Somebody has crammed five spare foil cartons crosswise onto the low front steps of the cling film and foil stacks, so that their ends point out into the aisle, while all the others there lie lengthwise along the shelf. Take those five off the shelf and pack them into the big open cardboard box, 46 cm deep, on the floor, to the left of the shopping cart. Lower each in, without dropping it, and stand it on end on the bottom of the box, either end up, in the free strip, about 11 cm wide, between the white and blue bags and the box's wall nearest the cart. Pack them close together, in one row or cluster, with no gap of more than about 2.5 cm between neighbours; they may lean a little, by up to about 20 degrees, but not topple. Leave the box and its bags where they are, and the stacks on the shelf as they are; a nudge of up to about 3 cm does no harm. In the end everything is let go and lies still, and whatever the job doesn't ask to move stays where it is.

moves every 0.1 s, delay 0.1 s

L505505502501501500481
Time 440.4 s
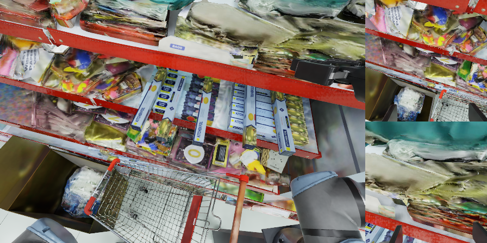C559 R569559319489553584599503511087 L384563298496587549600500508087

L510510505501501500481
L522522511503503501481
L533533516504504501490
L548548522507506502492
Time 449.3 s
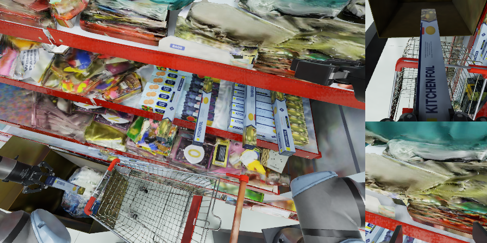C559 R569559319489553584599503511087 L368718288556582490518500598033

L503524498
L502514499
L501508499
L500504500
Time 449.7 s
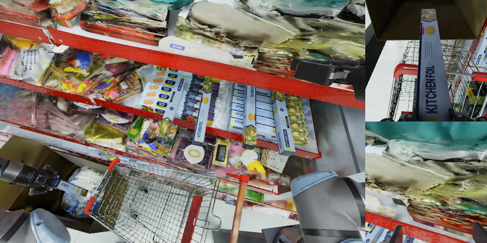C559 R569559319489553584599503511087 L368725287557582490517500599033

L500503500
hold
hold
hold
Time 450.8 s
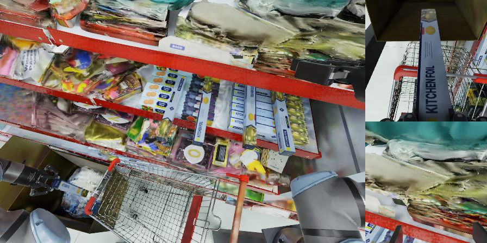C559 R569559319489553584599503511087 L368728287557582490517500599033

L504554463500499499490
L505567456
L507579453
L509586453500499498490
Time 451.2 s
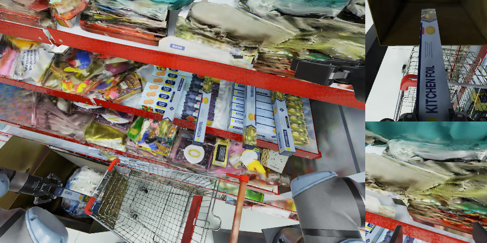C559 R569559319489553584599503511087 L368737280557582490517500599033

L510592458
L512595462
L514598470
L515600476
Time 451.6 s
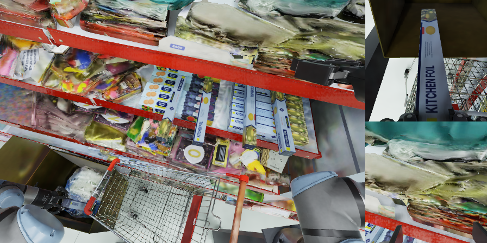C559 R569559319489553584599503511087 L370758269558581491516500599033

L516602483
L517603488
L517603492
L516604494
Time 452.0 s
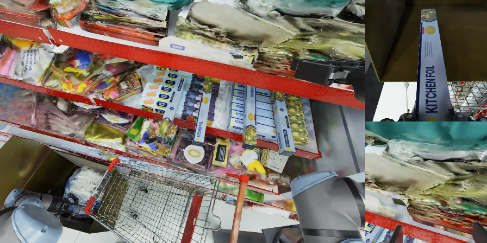C559 R569559319489553584599503511087 L374785264558581491516500599033

L515604496
L514604497
L513604498
L513604498
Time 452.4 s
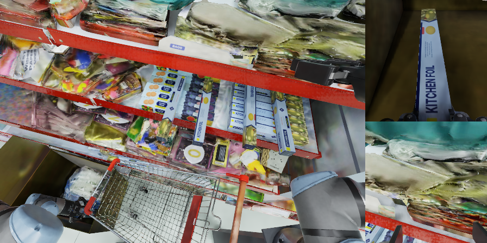C559 R569559319489553584599503511087 L377810263558581491516500599033

L511596498
L509589498
L507572499
L505558499
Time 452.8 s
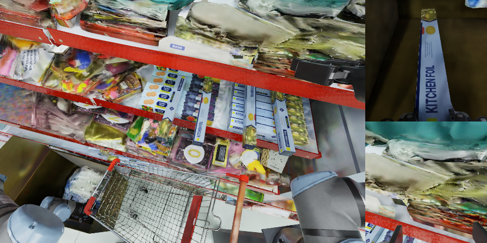C559 R569559319489553584599503511087 L380834262558581491516500599033

L503543499
L502532500
L502521500
L501513500
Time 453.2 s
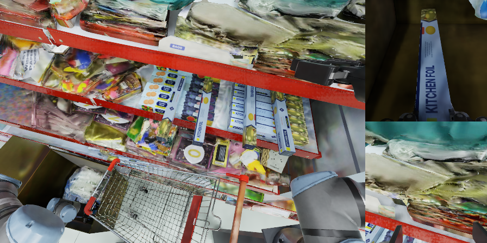C559 R569559319489553584599503511087 L380846262558581491516500599033

L501507500
L501503500
hold
hold
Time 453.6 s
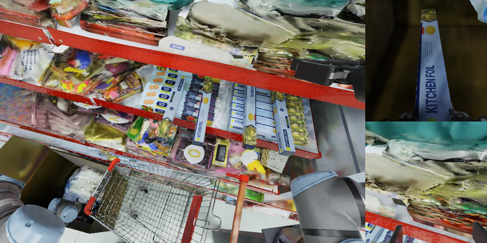C559 R569559319489553584599503511087 L380848262558581491516500599033

hold
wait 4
L500500500499500500525
L500500500499500500525
L500500500500500500525
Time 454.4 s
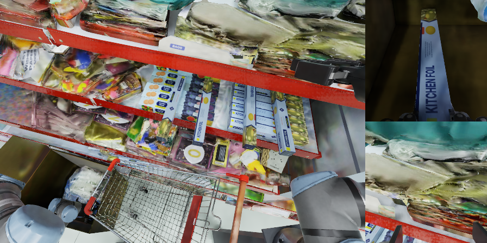C559 R569559319489553584599503511087 L381848262558581491516500599033

L499500500500500500525
L497493500500500500522
L496487501500500500507
L492475502
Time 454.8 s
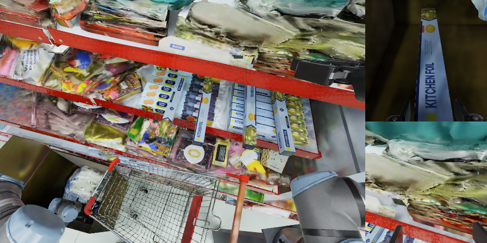C559 R569559319489553584599503511087 L381848262559581490516500599058

L489466503
L484450504
L480437505
L476420507501501501500
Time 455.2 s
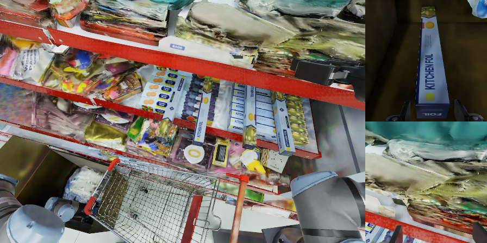C559 R569559319489553584599503511087 L379840263559580490516501599058

L474406509502502502500
L476396513503503503500
L478390515504504504500
L487388521507506506500
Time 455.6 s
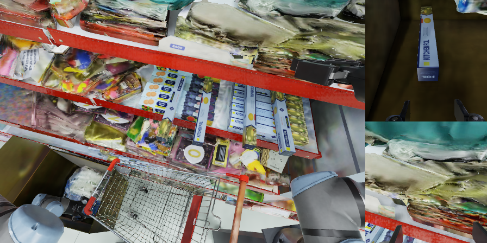C559 R569559319489553584599503511087 L373820265558581490517500599058

L494388526509508508500
L506390533512512511500
L515392538514515513500
L525394541515517514500
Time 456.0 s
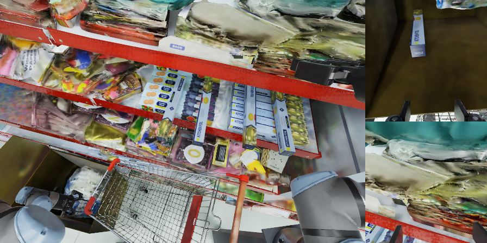C559 R569559319489553584599503511087 L371796270553584492522496597058

L532396542516519514500
L540398540516520514500
L546399538515521514500
L553401534515522514500
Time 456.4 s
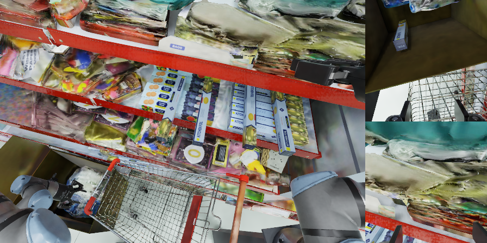C559 R569559319489553584599503511087 L378768281541591496539486591058

L559403531514523513500
L565406528515524513500
L569408526515524514500
L573410523517524514500
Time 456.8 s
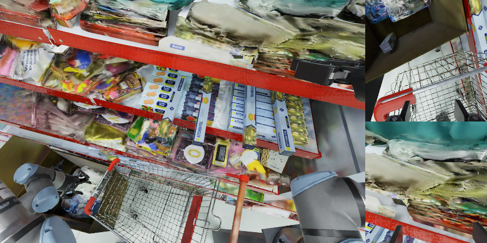C559 R569559319489553584599503511087 L391745289530596501557482580058

L575412522518524514500
L577413520520525514500
L578414519521525514500
L579414518522525513500
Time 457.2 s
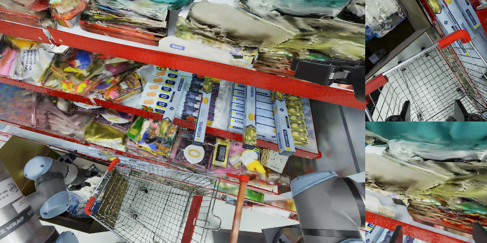C559 R569559319489553584599503511087 L406726294520598508572480566058

L579414518523525513500
L580413517524524513500
L580413516525524512500
L580412515527524512500
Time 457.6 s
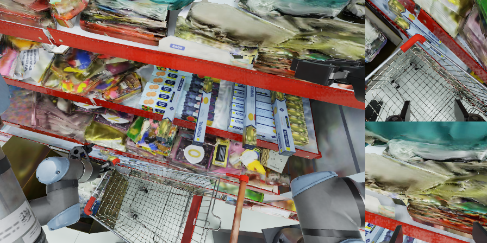C559 R569559319489553584599503511087 L427703299511596524588479542058

L580412514528524511500
L580412513529524511500
L581412512529524510500
L581412511530523510500
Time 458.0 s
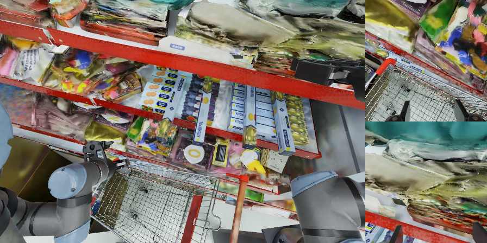C559 R569559319489553584599503511087 L446683303509590543596481519058

L581411511530523509500
L580411510530522509500
L579412510529521509500
L572419508526519508500
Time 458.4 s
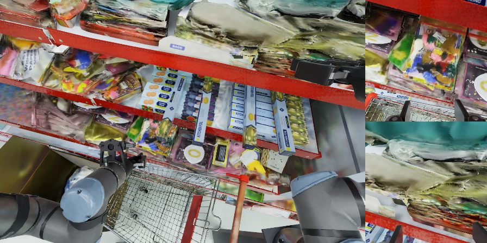C559 R569559319489553584599503511087 L466662306512577562599488496058

L565427507524516507500
L552442505519513505500
L540454503515510504500
L527469502510506503500
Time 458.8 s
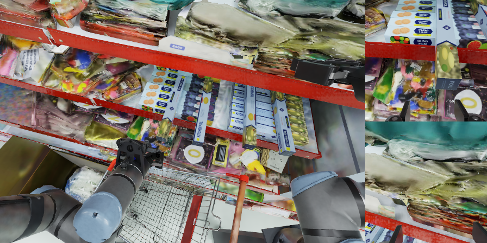C559 R569559319489553584599503511087 L481645308517565574598497480058

L516481501506504502500
L509489501503502501500
L504494500
L502497500
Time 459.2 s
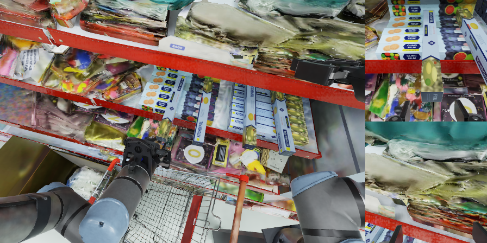C559 R569559319489553584599503511087 L486639309519560577597500476058

L501498500
hold
hold
hold
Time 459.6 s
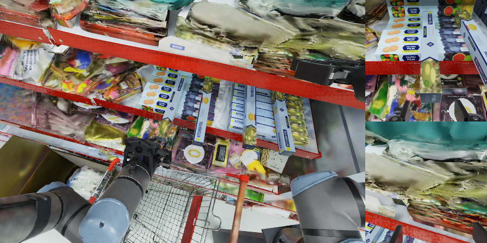C559 R569559319489553584599503511087 L487638309519560578597500476058

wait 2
L501504506501500499510
L502508511502500499510
L506518525503500499510
L509526536503500499510
L510530542503500499500
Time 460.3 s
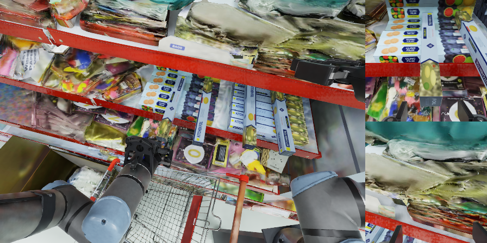C559 R569559319489553584599503511087 L488640311520559578597500476067

L511532544
L509529539
L508525532
L505518522
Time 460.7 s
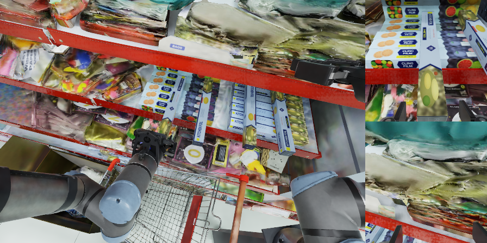C559 R569559319489553584599503511087 L490647321520557580597500476068

L503511514
L501507508
L500504504
L500502502
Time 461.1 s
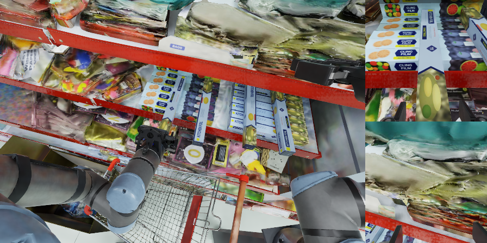C559 R569559319489553584599503511087 L491650325520557580597500476068

hold
hold
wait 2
L500500499501500500460
L500500499501500500460
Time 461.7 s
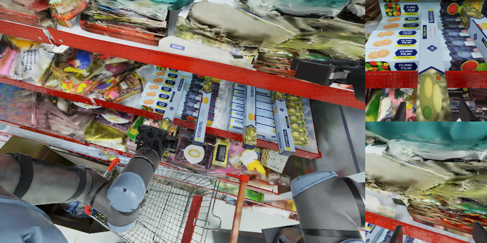C559 R569559319489553584599503511087 L491650326520557580597500476068

L500500499501500500460
hold
L500500499500500500460
L500500499500500500460
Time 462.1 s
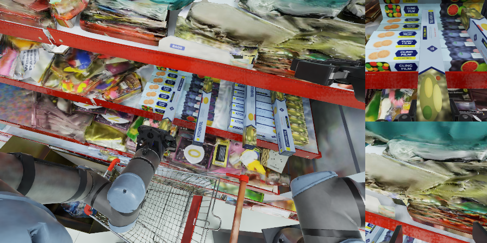C559 R569559319489553584599503511087 L491650326520556580597500476037

L500500500499500500468
L500499500499500500468
L499494496499500500468
L498489492
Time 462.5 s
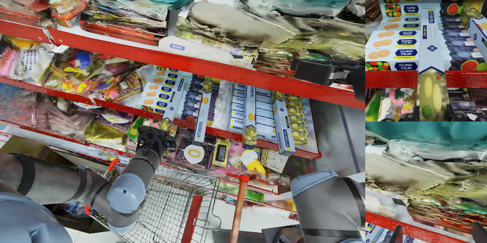C559 R569559319489553584599503511087 L491650326520556580597500476032

L494481481
L491474471499498499490
L481467454497495498490
L473463440495491497490
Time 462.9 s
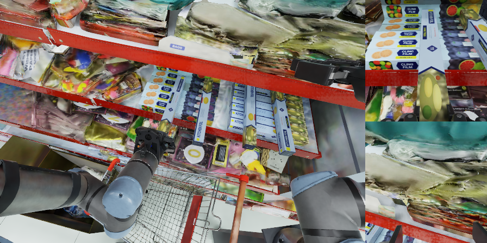C559 R569559319489553584599503511087 L490647321520557580597499476032

L461463426492487496490
L451464416489484495490
L442474411484481493490
L435484408479479492490
